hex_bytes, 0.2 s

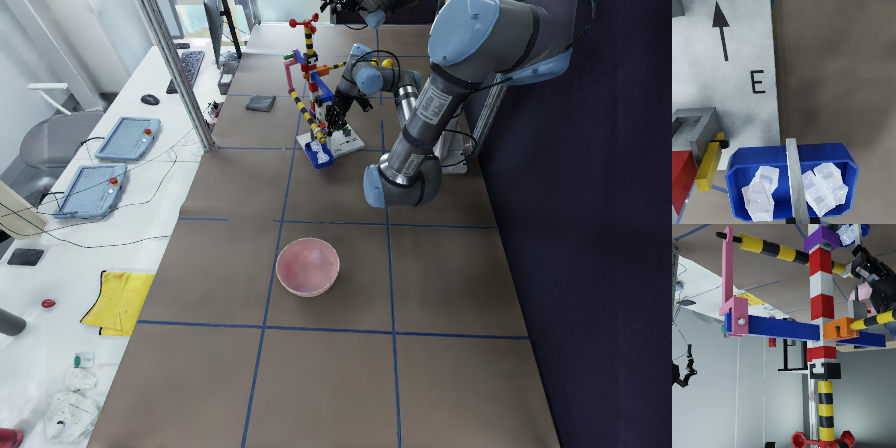R -37 537 1339, -50 22 -84, 86 -1 -51, 44. L -39 852 1043, -39 90 -20, 45 0 -90, 11. Camera 1016, -1 82 58, 100 2 0

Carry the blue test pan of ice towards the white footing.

8008008008008008007E2800800800800800800FFF
